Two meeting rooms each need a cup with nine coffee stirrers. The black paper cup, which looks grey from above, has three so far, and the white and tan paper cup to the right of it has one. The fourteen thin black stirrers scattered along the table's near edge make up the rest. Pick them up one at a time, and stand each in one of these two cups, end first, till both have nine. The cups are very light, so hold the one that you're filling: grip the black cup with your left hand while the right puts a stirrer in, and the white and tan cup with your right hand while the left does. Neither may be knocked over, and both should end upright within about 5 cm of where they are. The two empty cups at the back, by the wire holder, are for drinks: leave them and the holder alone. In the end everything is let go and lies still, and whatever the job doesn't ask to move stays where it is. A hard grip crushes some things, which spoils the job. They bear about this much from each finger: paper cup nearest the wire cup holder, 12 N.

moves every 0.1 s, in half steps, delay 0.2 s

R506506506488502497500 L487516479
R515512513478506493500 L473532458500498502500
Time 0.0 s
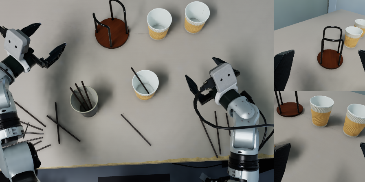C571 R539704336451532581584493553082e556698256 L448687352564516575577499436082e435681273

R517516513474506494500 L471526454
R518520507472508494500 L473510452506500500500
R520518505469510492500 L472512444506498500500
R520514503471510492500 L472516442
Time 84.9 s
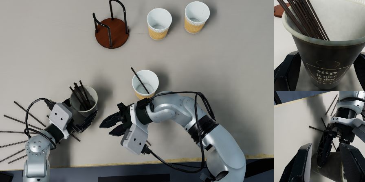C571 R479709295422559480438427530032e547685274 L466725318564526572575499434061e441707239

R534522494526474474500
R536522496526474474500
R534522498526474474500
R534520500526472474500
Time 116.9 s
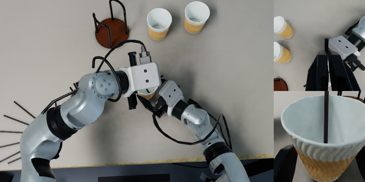C571 R504725330425525561563501578062e552697261 L512685321573560532519528406003e449673281

L489538521495488490498
L491530513497492492498
L491528509498494494498
L490530507496494496498
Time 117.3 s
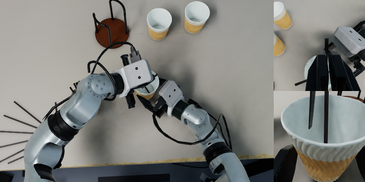C571 R504725330425525561563501578062e552697261 L510696325575556535529519406003e448681278

L492524506498494496498
L494518504500494496498
L496514504500496496498
L498510504
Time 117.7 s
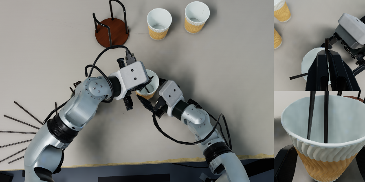C571 R504725330425525561563501578062e552697261 L508701326575556536533515407003e448685277

L500510504500498498498
L498512502
L498512502500498498498
L500506502
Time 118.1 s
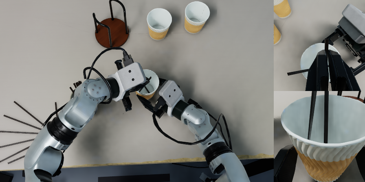C571 R504725330425525561563501578062e552697261 L507704327575556536536513407003e447686275

hold
L502496500
L504496500
L504496500
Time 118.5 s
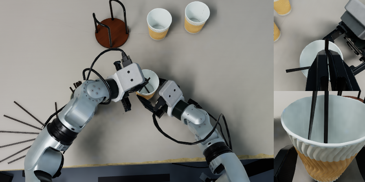C571 R504725330425525561563501578062e552697261 L506706327575556537536512408003e447687275

L502496500
hold
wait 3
L500500500500500500531
L500500500500500500531
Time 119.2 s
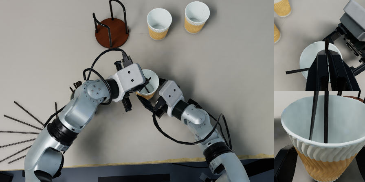C571 R504725330425525561563501578062e552697261 L506705327575555537536513408003e447687275

L500500500500500500521
hold
hold
hold
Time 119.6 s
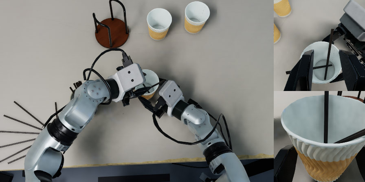C571 R504725330425525561563501578062e552697261 L506705327575555537536513408032e447687275

hold
L474486498498500506500
L446472497497500512500
L428462495495500516500
L453470491495502510500
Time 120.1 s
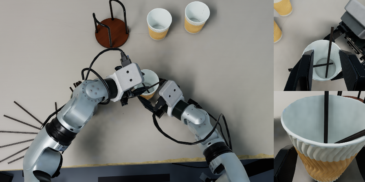C571 R504725330425525561563501578062e552697261 L503704327573557538536514408032e446686275

L451476485493502510500
L443478482491500515500
L425472481491498519500
L449480483493500512500
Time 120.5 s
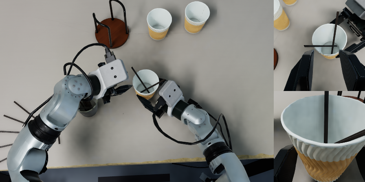C571 R504725330425525561563501578062e552697261 L493700326568564536535515408032e439681275

L448486477491498513500
L442490472489496515500
L424486469489494521500
L446490475491496515500
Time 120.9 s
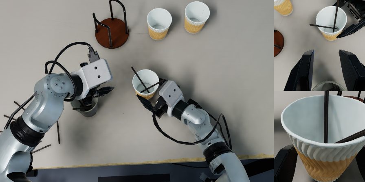C571 R504725330425525561563501578062e552697261 L482696323561571534535515407032e433675273

L448496471489496515500
L442502464487494517500
L425504459485492521500
L448502469489494515500
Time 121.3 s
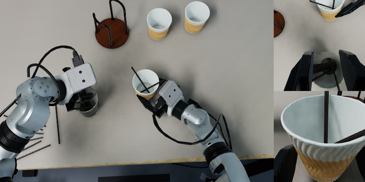C571 R504725330425525561563501578062e552697261 L471694318552579532536514408032e427670269

L452516469487494515500
L446528463485492517500
L431534456481490521500
L452526467485492515500
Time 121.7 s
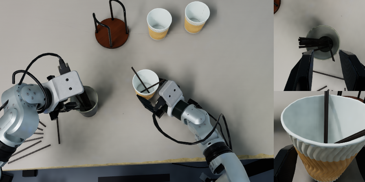C571 R504725330425525561563501578062e552697261 L461695312542586528537512408032e422666265

L460536470485494513500
L458550469485494515500
L448560463483492519500
L460542474489494515500
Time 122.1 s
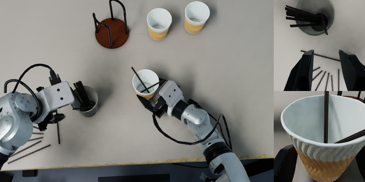C571 R504725330425525561563501578062e552697261 L453701305533592521539508408032e419664260

L464546474489494515500
L462554472487494515500
L458564467485494517500
L466548476491496515500
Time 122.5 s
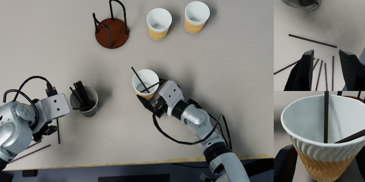C571 R504725330425525561563501578062e552697261 L447710299524596514540503408032e418665256

L471542478493496512500
L473536480493496510500
L473534480493496508500
L477528483495496508500
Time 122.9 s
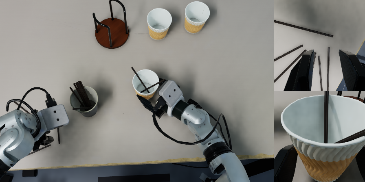C571 R504725330425525561563501578062e552697261 L442719294517598508540500408032e417667254

L479524485495496508500
L481520489496496506500
L483518489496496506500
L483518489496496504500
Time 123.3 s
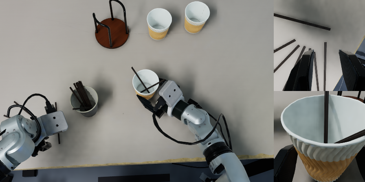C571 R504725330425525561563501578062e552697261 L440723292513599505540499408032e416668253

L483516491496498506500
L485518489494498504500
L486512493496496504500
L488508495498496504500
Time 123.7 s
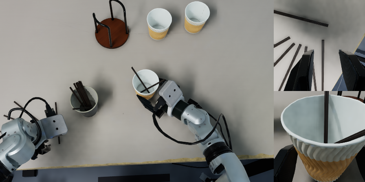C571 R504725330425525561563501578062e552697261 L439726290511599503540498408032e416669253

L490506497
L490504497
L490504497
L490504497
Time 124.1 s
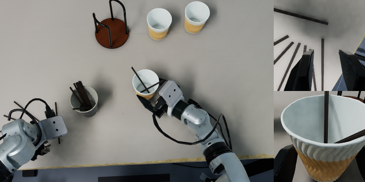C571 R504725330425525561563501578062e552697261 L438726290510599503540499408032e416669252

L492504499
L494502498
L496500498
hold
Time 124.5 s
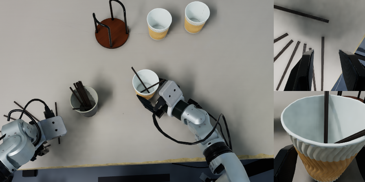C571 R504725330425525561563501578062e552697261 L438727289509600502541498409032e416669252

hold
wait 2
L500512504500500498487
L503522508500500498487
L503528510500500500492
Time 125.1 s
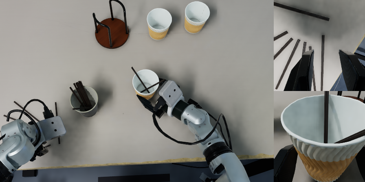C571 R504725330425525561563501578062e552697261 L437727289509600502541498409029e416669252

L500520506
L498518502
L500516502
L502518500
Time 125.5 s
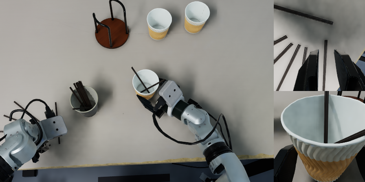C571 R504725330425525561563501578062e552697261 L437731290509600502542498409019e417672253

L502518502
L502520502
L502514502
L502508500
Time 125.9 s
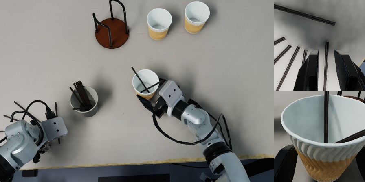C571 R504725330425525561563501578062e552697261 L437733290509600502542498409019e417673253

L500504500
L500504500
L502504500
L502504500
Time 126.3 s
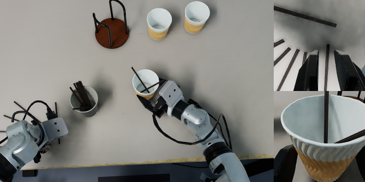C571 R504725330425525561563501578062e552697261 L437734290509600502542498409019e417674253

L502504498
L502504498
L502504498
L502504498500500500482
L502504498500500500482
L504504494496502498494
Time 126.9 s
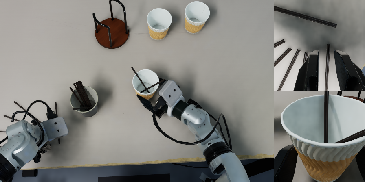C571 R504725330425525561563501578062e552697261 L437734291509600503542499409013e417674253

L504504494
L504504494
L504504494
L504504494
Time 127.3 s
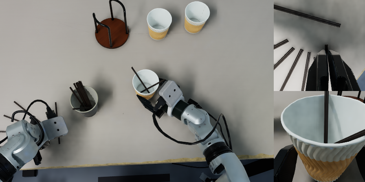C571 R504725330425525561563501578062e552697261 L437734291508600504541500409003e417674253

L504504494
L504468494
L504434494
L504440500
L504466504
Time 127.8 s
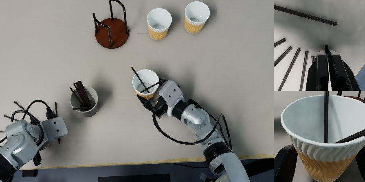C571 R504725330425525561563501578062e552697261 L437732290508600502541498409003e417673253

L504490502
L500492506
L498492506
L498492506
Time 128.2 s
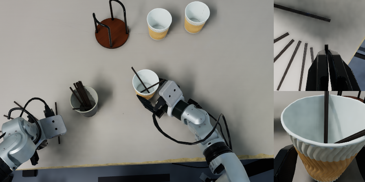C571 R504725330425525561563501578062e552697261 L437727290509600501541497409003e417669253

L500494506
L500496504
L500498502
hold
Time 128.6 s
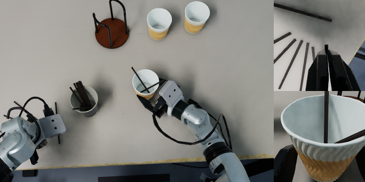C571 R504725330425525561563501578062e552697261 L437726290509600502541498409003e416669253

hold
L516462527511496491498
L533424552523494485498
L548396565531494478498
L552392563533496476498
L556392559532496474498
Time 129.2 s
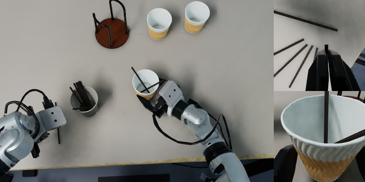C571 R504725330425525561563501578062e552697261 L441718296514598511543504410003e417667255

L560392558532498472498
L566396556532498470498
L570402556534500468498
L574408553534500466498
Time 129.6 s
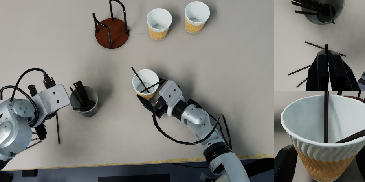C571 R504725330425525561563501578062e552697261 L451699307529591531545516412003e419664259

L578410553534502466498
L584416553530502464498
L585424553530504462498
L581444545524502464498
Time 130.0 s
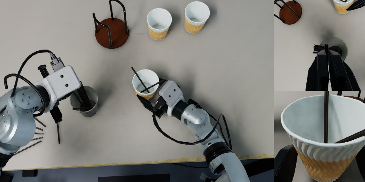C571 R504725330425525561563501578062e552697261 L465683317547575547547524415003e424666266

L573458541520502469498
L567466538518502473498
L568476534516500473498
L576484531514502471498
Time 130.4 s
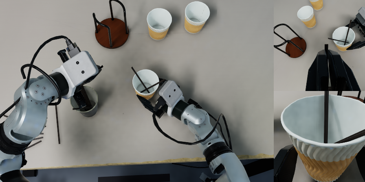C571 R504725330425525561563501578062e552697261 L480675324562557554550524417003e432671274

L576492527510502471498
L574498525510500471498
L577506521508498469498
L575508515508500469498
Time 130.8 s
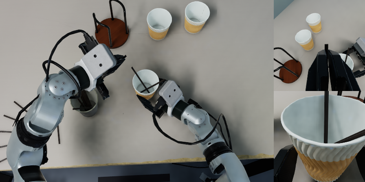C571 R504725330425525561563501578062e552697261 L494673329572542556553520417003e442677277

L571518512506498470498e545548489
L569530508504496472498
L572538501500498472498
L548550497499496480498
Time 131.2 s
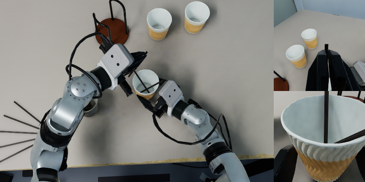C571 R504725330425525561563501578062e552697261 L505676332576527559558511419003e450686276

L518562499497492488498
L504568498498492494498
L510546495500496496498
L509536491500498498498
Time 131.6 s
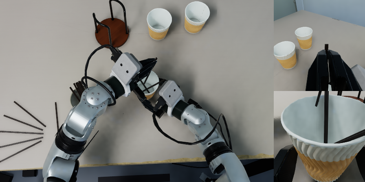C571 R504725330425525561563501578062e552697261 L510688333576520562563500423003e455695271

L509532489
L509532487500500500498
L511524487
L511520487500502500498
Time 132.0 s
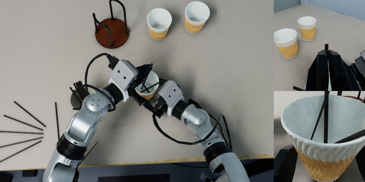C571 R504725330425525561563501578062e552697261 L508697333573522565567498426003e454699267

L515514489
L515512489500502500498
L515510489
L513510487
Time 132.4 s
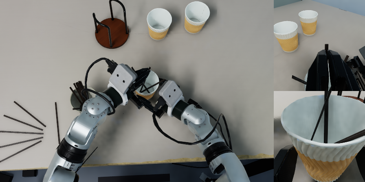C571 R504725330425525561563501578062e552697261 L507701333572523566568497427003e454701264

L515510489502504498499
L517506489
L517500489
L517496489
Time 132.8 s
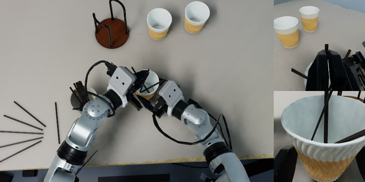C571 R504725330425525561563501578062e552697261 L506704332571523567569496428003e454702263

L519496489
L519496489
L517496489
L515496491
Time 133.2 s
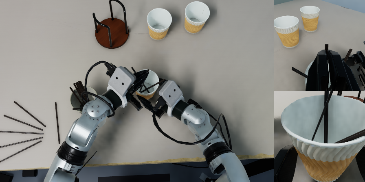C571 R504725330425525561563501578062e552697261 L507704332571523567569496428003e454702263

L510496495
L504496498
L502496498
hold
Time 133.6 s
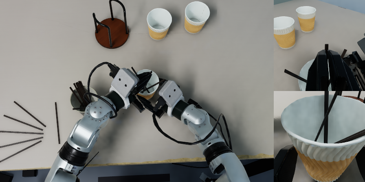C571 R504725330425525561563501578062e552697261 L508704331572523566568496427003e454702263

hold
hold
hold
L500502500500498500531
L500502500500498500531
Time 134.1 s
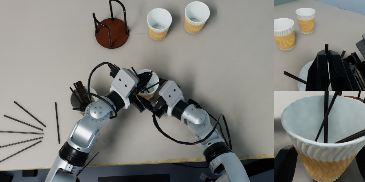C571 R504725330425525561563501578062e552697261 L508703331572522566568497427003e454702263

L500502500500500500521
hold
hold
hold
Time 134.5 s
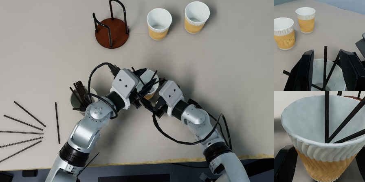C571 R504725330425525561563501578062e552697261 L509704331572522566568496427032e454702263

hold
L479480511507508514500
L459464523514518525500
L436462526514522535500
L429470521510522533500
L449484511505514522500
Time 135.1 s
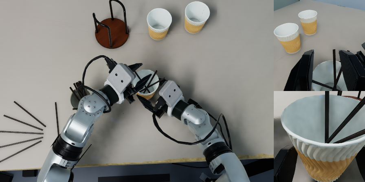C571 R504725330425525561563501578062e552697261 L504699334574526562563508422032e450698266

L446488505505512522500
L434488504506514526500
L432486508506510526500
L434488504504510526500
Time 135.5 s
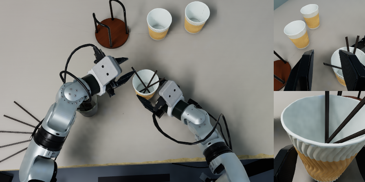C571 R504725330425525561563501578062e552697261 L494697335576536555551520416032e442691270

L430490498502512528500
L428490501504508526500
L430492494502510526500
L423492491502510528500
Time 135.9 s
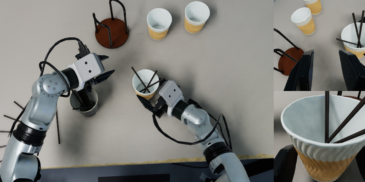C571 R504725330425525561563501578062e552697261 L482696335572548550540529413032e435684270

L425490493502508528500
L427492489500508528500
L423496485498510530500
L427496487500506526500
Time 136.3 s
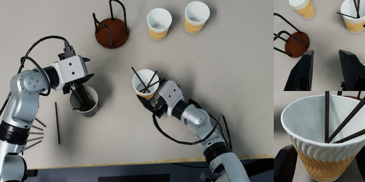C571 R504725330425525561563501578062e552697261 L470696332567560544528535410032e429679269

L431502482498508526500
L428508476496510530500
L435508480496506526500
L440516476494508526500
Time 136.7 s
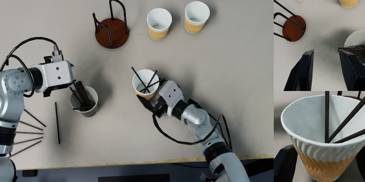C571 R504725330425525561563501578062e552697261 L459698328558572538515536408032e425675266

L438526472492510529500
L444524475492506525500
L448530473490508525500
L450540467488510525500
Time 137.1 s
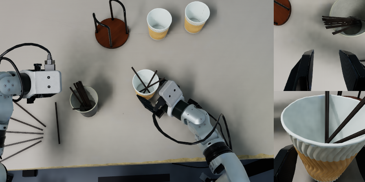C571 R504725330425525561563501578062e552697261 L449702323547583530502533406032e423673264

L454536473489508523500
L456538471489510523500e489484489
L456542467486512525500e491482491
L460538468487510519500
